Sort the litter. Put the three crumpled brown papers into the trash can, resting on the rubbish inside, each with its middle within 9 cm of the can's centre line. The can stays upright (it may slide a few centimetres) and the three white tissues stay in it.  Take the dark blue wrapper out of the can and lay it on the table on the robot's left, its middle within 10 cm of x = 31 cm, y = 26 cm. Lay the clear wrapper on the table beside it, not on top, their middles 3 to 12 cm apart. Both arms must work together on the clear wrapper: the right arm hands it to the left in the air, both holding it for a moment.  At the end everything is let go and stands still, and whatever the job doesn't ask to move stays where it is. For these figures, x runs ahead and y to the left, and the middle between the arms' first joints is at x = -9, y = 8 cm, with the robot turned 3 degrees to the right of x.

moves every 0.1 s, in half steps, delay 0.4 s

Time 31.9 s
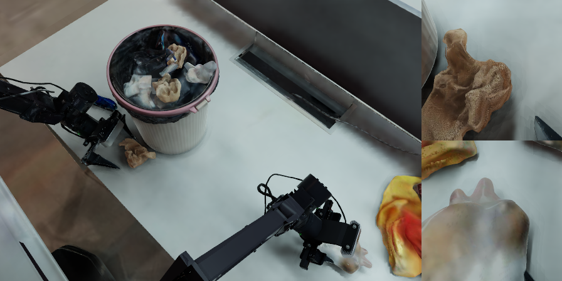C562 R576712287568566468452507412057 L445714353572561468461498408087

R444438527505432494490 L528500485497504494500
R437440532505424494490 L524498486497504494500
R429450532505420494490 L514498491497504497460
R425458531503420494490 L508498497499502499460
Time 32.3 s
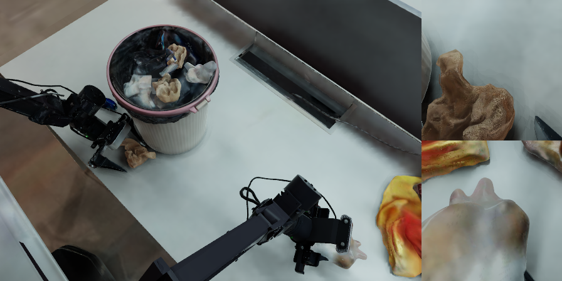C562 R568702288572567483471507405057 L450715350573558464457498410087

R423464529503422494490 L503500500500500500460
R419468531504422496490 L501502499500500500460
R415472530504420496490 L501504499500500500460
R412476527505420494490 L500504500500500500460
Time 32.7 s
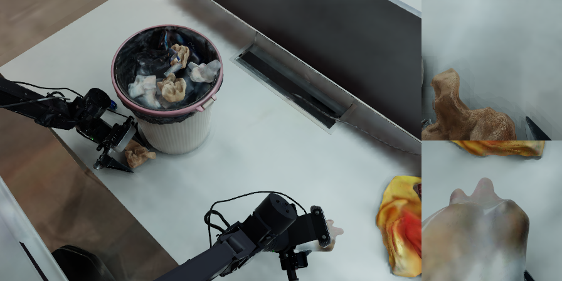C562 R551694292570568523523510403057 L454714348574556462455498411054

R409478527505420494490 L493496496499500501460
R406478527504418496490 L488488492
R402482523503418497490 L478466479
R399486520501418499490 L469448468500498500490
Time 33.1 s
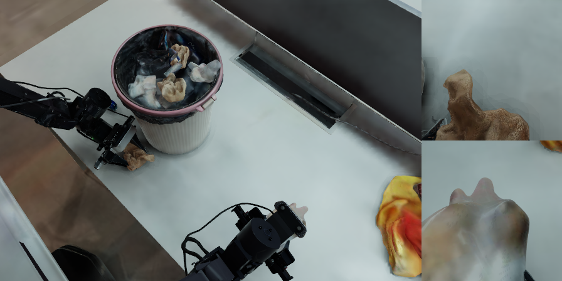C562 R535690296551567554565511425057 L454714348574555462455499411048

R399484517504420498490 L458420469502478504490
R399480517506418500490 L450400475500462508490
R396482518506418500490 L452384490499440510490
R394486516504418501490 L455386504499424513490
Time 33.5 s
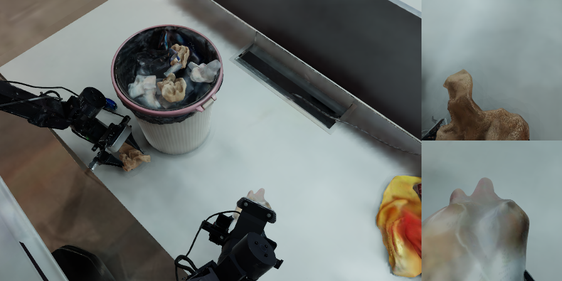C562 R517689299518567572593511465057 L450708344574555462455499411048

R391488513503418503490 L460392517498416514490
R393486512504420504490 L463394525496414513490
R398486509504424504490 L469396534496414510490
R404484506506430505490 L470400538499414510490
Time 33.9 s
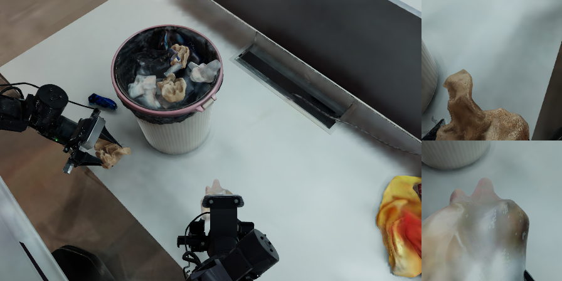C562 R503686302487567573599511508057 L443687340581557483479500402048

R419486504506442505490 L474408539499418510490
R434486504506454505490 L474420539500422508490
R455488501506468505490 L477442533500438508490
R469490501503480506490 L478456529502450507490
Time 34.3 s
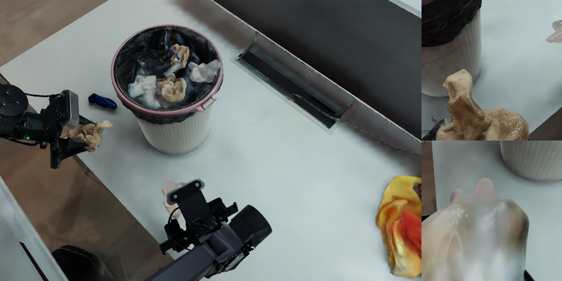C562 R485685304454567558584511554057 L438663342577560523529499404048

R483492501500490506490 L482474522503468506490
R490494502502496504490 L486484517504478504490
R494496500 L491494513504488504490
R494496500 L493498510506492503490
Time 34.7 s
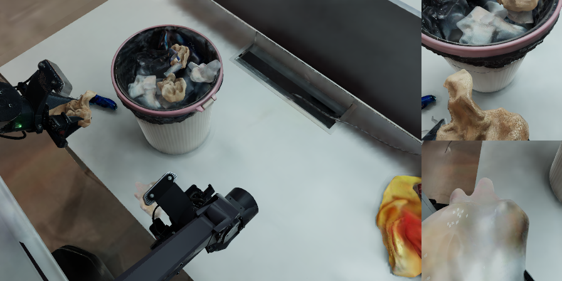C562 R474683305439566543565510576057 L436646347557563553568499427048

R494496500 L496500507506496503490
R494496500 L497498509506496503490
R494496500 L497498509506496503490
R494496500 L497498509506496503490
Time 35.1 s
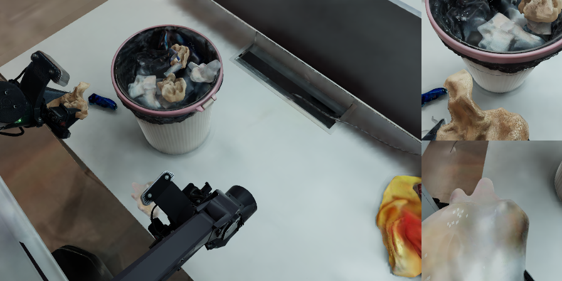C562 R474683305438566542563510577057 L435644348553564556574499432048

R496496502 L497498509506496503490
R496496502 L497498509506496503490
R496496502 L497498509506496503490
R497496503 L497498509506496503490
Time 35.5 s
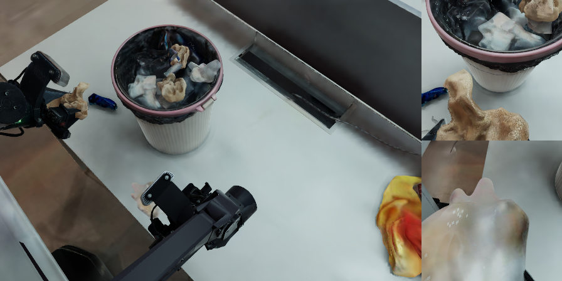C562 R474683305438566542563510577057 L435644348552564557574499433048

R497496503 L497498509507496501490
R497494503 L497498509507496501490
R497496503 L497498509506496503490
R497496503 L497498509504496501490
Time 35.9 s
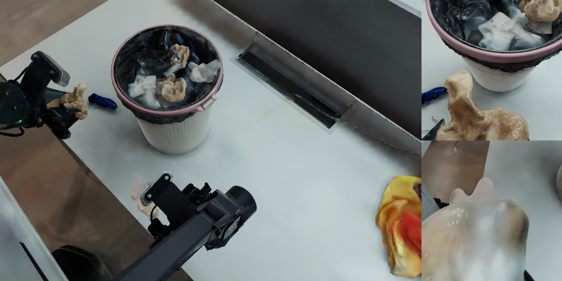C562 R474683305438566542563511577057 L435644347552564557574500433048

R497496503 L497498509504496501490
R497496503 L502498516506498503490
R497496503 L508498521506498503490
R499496501 L527496536506498500490
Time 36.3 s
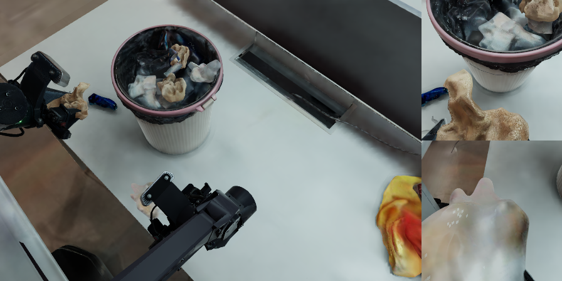C562 R474683305437566542563511577057 L435644347552564557574500433048

L541496547
L557494565
L569494576506500500490
L582494588507500501490
L589492595507502501490
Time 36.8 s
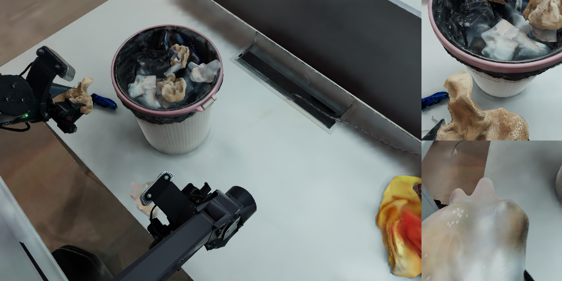C562 R473683305437565542563511577057 L438644352552563558575500434048

L585502591
L575512584
L557532565500502506490
L544546550497502509490
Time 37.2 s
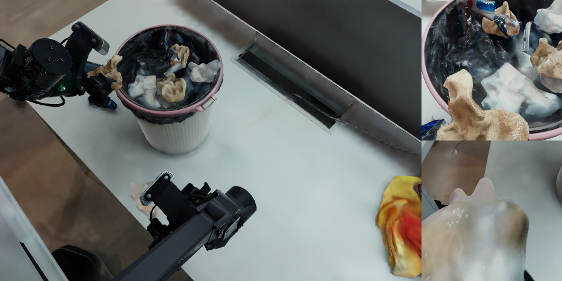C562 R473683305437565542563511577057 L452643367552562559575500434048

L529552536496500510490
L522554529496500510490
L511540521496500507490
L506526517
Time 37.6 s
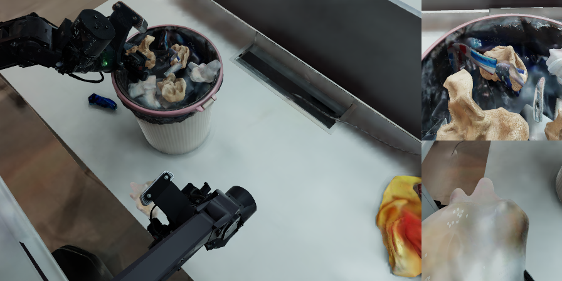C562 R473683305437565543563511577057 L466647381552562559575500434048

L503512511500500503534
L502510507503500503534
L500506506503500503527
L497502506503498503507
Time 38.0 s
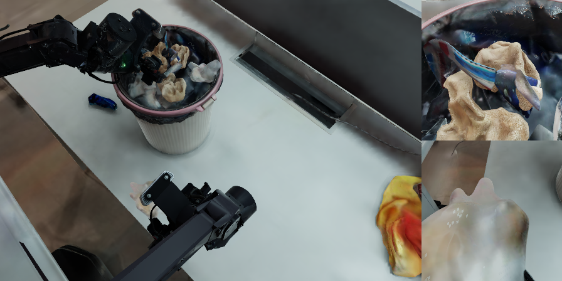C562 R473683305437565543563511577057 L470656385549567555575500433048

L492496503
L487488499503498503500
L478466491507496498500
L471444481510496495500
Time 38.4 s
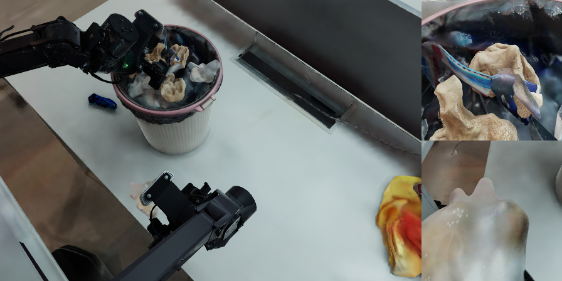C562 R473683305437565542563511577057 L471657386550567555574500432080

L461422469512496493500
L451422462511496494500
L436450445508496497500
L424476432506496500500
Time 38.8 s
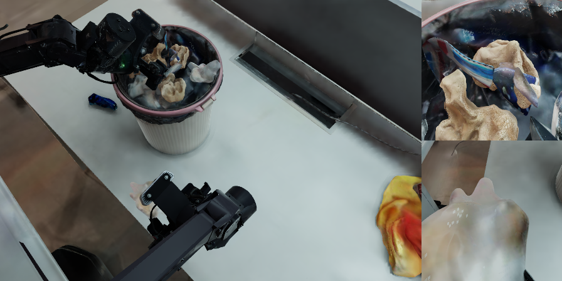C562 R473683305437565542563511577057 L469652383551565556574501432080

L417490416504498498506
L412494409504498498506
L429508406504514496505
L445526407504530496500
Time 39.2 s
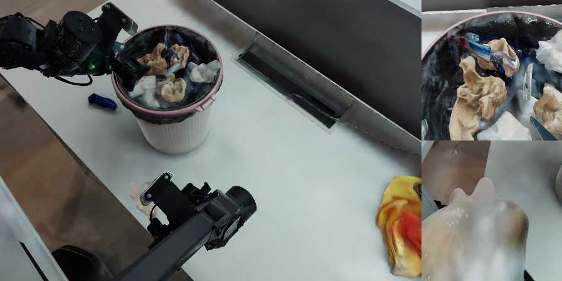C562 R473683305437565542563511577057 L460642373553562558573501432080

L480542416504550493500
L506550421504566490500
L526552431504574490500
L533550435504576490500
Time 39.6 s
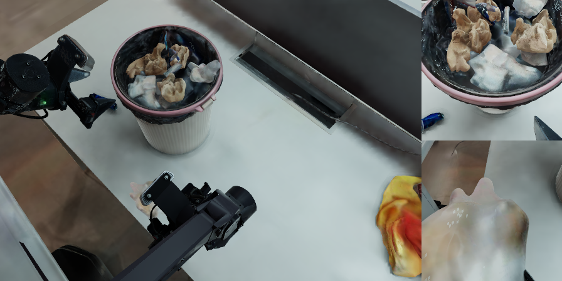C562 R473683305437565542563511577057 L444643353558561554567501426087

L538548439505576489500
L536550438505576489500
L533546441505572489500
L529548445505570489500
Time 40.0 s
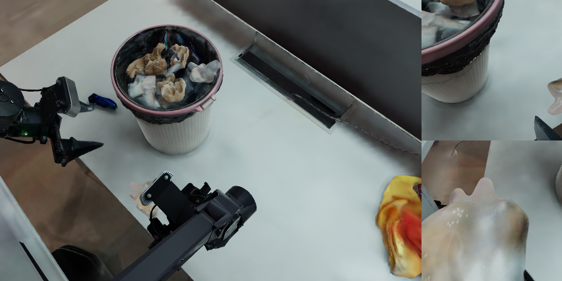C562 R473683305437565542563511577057 L444656337579559519526497403087

L524540454505558491500
L519532463504548493500
L513520474504532493500
L509510484503520494500
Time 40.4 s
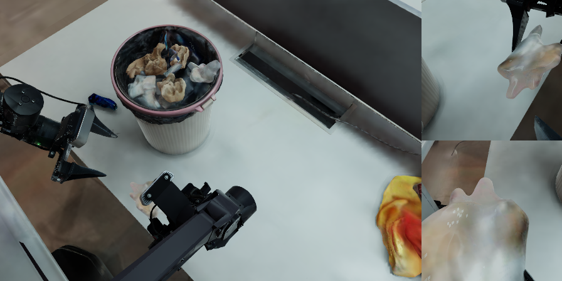C562 R473683305437565542563511577057 L449666327582555485485496401087

L508502494503510494500
L506502500
L504500504
L503500503
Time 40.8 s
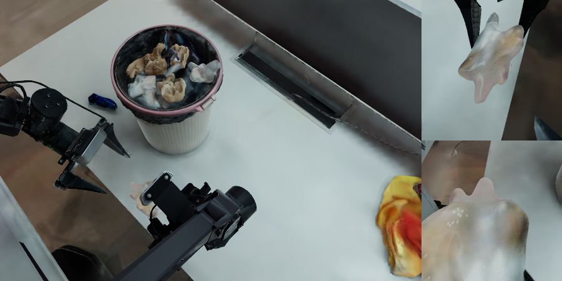C562 R473683305437565542563511577057 L451672320577553463458497409087

L503502503
L503502503
L503500503
L503502503
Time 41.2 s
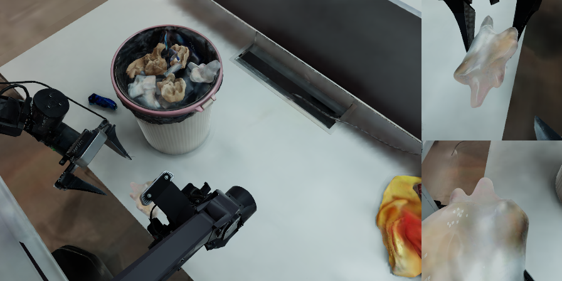C562 R473683305437565542563511577057 L452672320576552461456499410087

L503502503
L503502503
L503502503
L503502503
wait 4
L510504495
L517508491
L539518482
L557524474
L563530471
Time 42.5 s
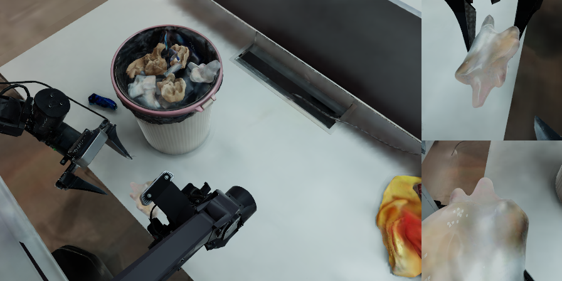C562 R473683305437565542563511577057 L453673320576552461455499410087

L561530473
L546520480499496499460
L531512488500496500460
L517500497500498500460
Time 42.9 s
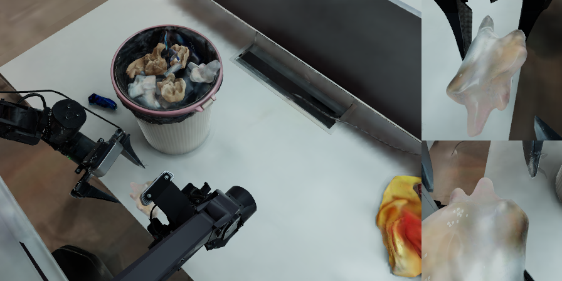C562 R473683305437565542563511577057 L461679315575553461454499411087

L510496504501496499460
R493500499 L507496507501494499460
R493500499 L507494507501494499460
R494500500 L506494508501496499460
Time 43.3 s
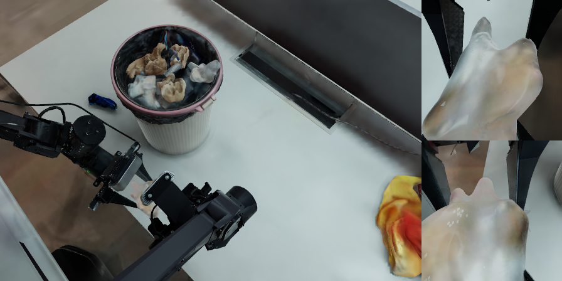C562 R474683305437565543563510577057 L467683311575553460454498411051

R494500500 L506496508
R493500499 L506494505
R493500499 L506494505
R494500500 L507494507
